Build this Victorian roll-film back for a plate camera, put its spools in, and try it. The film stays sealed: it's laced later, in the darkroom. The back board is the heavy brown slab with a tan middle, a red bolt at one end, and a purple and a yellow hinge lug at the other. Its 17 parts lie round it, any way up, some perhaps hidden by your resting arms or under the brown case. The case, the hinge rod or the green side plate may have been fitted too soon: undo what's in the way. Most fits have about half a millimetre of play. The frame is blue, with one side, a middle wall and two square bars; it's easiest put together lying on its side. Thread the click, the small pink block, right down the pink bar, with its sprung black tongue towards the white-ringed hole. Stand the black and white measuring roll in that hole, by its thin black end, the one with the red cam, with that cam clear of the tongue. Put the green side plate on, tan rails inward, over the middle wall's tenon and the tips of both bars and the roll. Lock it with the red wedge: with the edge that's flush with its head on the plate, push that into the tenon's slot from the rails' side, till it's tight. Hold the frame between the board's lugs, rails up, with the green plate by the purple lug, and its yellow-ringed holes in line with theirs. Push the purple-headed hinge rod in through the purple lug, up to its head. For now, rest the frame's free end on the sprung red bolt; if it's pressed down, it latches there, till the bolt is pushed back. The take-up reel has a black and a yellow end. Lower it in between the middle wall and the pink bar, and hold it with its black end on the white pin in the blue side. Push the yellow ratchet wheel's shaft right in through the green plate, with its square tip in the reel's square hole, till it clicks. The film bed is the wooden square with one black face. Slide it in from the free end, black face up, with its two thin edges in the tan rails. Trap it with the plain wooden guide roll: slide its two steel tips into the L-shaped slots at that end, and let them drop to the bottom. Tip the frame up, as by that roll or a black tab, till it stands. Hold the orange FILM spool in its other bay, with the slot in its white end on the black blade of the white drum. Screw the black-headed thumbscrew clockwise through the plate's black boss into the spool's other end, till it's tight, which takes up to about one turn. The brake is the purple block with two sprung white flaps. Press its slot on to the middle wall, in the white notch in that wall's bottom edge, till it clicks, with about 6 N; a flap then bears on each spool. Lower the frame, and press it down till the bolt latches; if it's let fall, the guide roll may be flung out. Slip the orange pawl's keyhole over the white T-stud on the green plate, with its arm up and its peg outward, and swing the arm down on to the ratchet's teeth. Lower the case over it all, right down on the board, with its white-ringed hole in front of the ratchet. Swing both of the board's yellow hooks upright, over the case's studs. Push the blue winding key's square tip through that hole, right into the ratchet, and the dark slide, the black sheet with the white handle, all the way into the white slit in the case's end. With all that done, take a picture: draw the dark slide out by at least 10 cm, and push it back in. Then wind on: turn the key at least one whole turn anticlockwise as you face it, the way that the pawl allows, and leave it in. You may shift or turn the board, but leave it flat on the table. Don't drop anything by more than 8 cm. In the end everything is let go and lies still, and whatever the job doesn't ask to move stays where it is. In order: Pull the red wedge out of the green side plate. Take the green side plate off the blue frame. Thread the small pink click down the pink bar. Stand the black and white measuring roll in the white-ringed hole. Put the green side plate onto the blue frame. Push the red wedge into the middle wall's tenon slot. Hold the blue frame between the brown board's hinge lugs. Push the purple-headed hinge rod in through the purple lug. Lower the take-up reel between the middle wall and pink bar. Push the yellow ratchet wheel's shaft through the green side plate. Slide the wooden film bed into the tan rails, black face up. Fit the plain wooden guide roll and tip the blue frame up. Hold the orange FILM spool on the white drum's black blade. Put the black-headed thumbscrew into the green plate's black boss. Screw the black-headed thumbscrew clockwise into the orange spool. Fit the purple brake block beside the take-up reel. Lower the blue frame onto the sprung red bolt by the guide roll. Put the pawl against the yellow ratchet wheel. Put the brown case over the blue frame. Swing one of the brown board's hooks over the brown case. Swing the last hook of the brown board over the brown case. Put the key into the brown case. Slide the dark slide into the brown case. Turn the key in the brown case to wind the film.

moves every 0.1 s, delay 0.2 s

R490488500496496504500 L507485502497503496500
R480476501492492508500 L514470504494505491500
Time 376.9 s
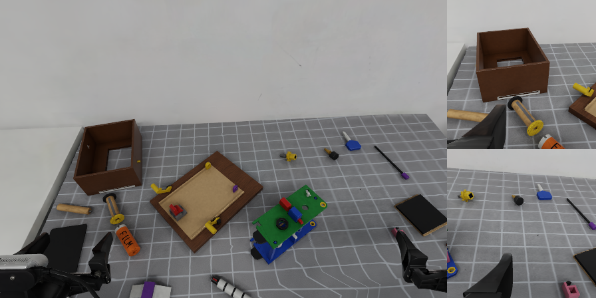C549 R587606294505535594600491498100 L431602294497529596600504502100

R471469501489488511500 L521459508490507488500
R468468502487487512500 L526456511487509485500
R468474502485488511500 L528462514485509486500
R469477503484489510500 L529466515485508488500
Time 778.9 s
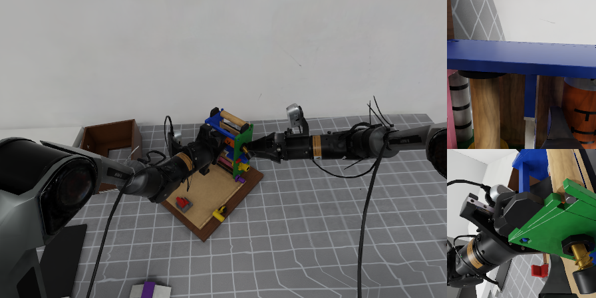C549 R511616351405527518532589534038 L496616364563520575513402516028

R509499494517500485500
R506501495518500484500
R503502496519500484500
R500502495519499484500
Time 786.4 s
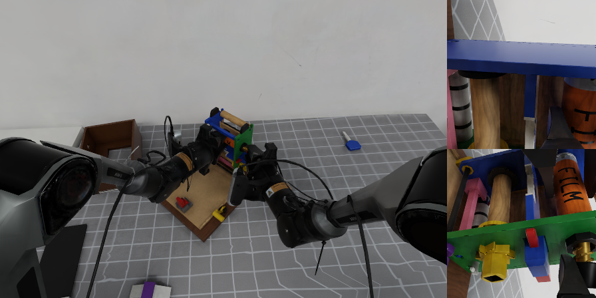C549 R511611353469515594521405522023 L496616364563520575513402516028

R498501502482499515490
R498501502481499515490
R498501502481498515490
R497501502481499515490
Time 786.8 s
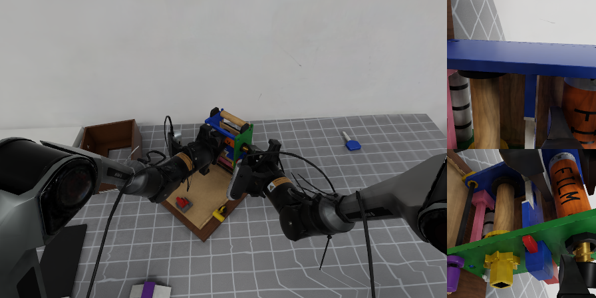C549 R512612353466524591535413536023 L496616364563520575513402516028

R497501501482499515490
R497500501482499516490
R497500501482498516490
R497500502481498516490
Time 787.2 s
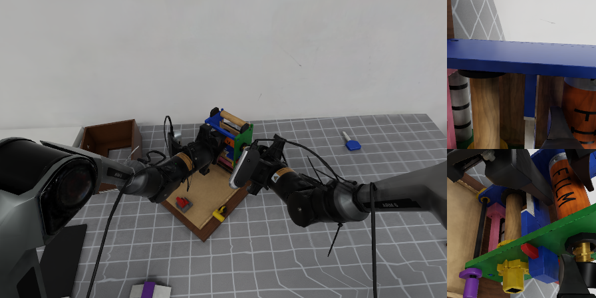C549 R512613353461536585548430552023 L496616364563520575512402516028

R497500502482498515490
R497500502482499515490
R497500501482499515490
R497500501483499514490
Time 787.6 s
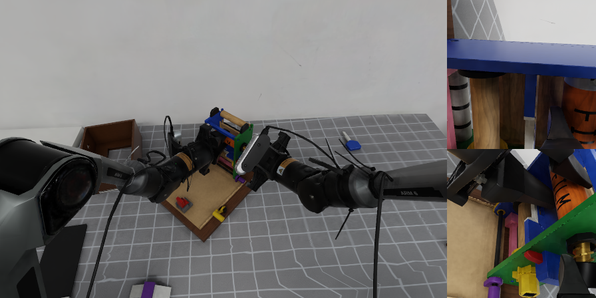C549 R512614353453545576559452565023 L496616364563520575512402516028

R497500502484499513490
R497500502485499513490
R497499501485499513490
R497500502484499513490
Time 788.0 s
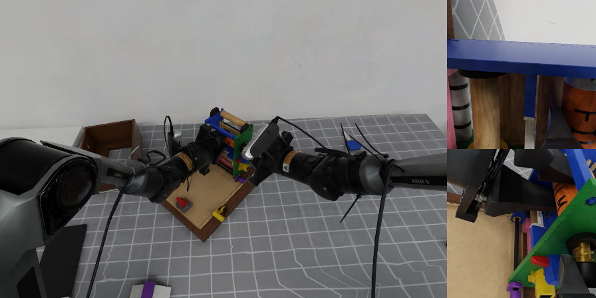C549 R511615353445550567565475572023 L496616364563520575512402516028

R497500502483499514490
R497499502483499515490
R497499502483499515490
R497499502483499516490
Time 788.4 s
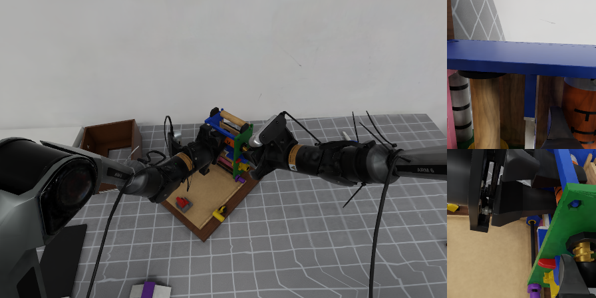C549 R511615352437553557566498575023 L496616364563520575513402516028

R497499502483499516490
R497499502482500516490
R497499503482500515490
R497499502483500515490
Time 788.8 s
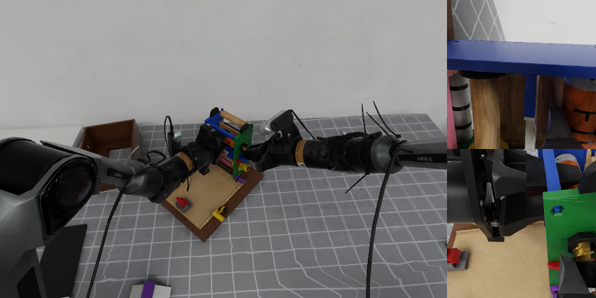C549 R511616352427551546564525573023 L496616364563520575513402516028

R497499502483499515490
R498499503483500515490
R497499503483500515490
R498499503483500515490
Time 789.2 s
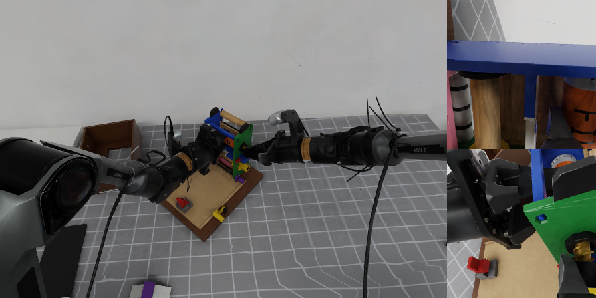C549 R510616351419546536557550565023 L496616364563521575513402516028

R498499504483500515490
R498499504483500515490
R499500504484500515490
R499500504484501514490
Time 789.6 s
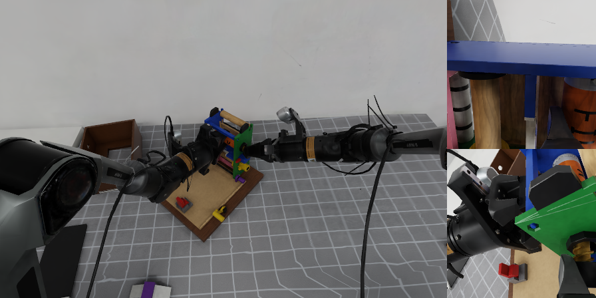C549 R509616351411537527545571553023 L496616364563521575513402516028

R499500505483501514490
R499500505489501509490
R499500505494502505490
R499501505
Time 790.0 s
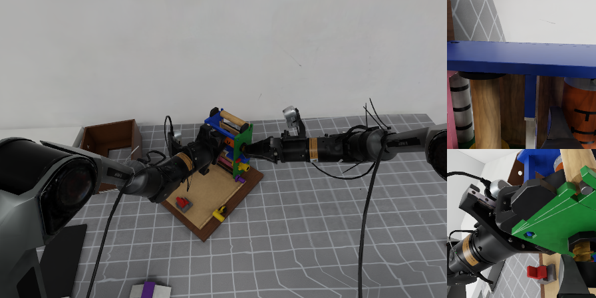C549 R509616350406526520532587538023 L496616364563521575513402516028

R499501505
R499501505
R499501505
R499501505
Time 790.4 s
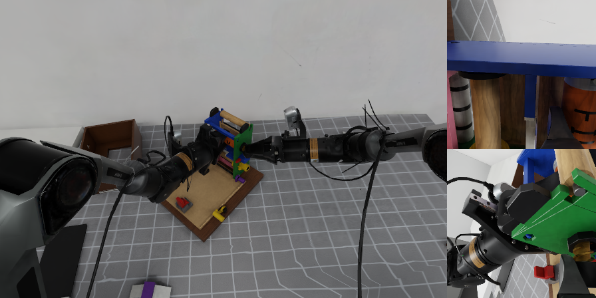C549 R509616350405525519530589535023 L496616364563521575513402516028

R499501504
R500500502501501500490
R501499500501500501490
R501499501501500501520
R500499500501500501520
R499499500501500500515
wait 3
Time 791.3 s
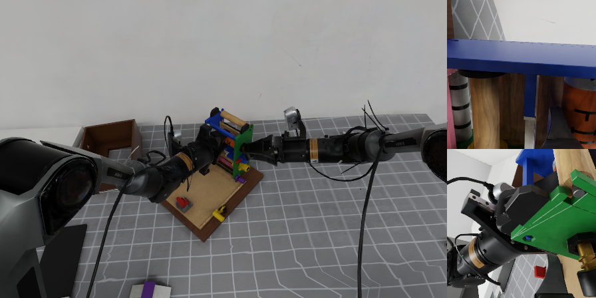C549 R509617350405524519529589534041 L496616364563520575513402516028

hold
hold
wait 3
R507498499
R515497498
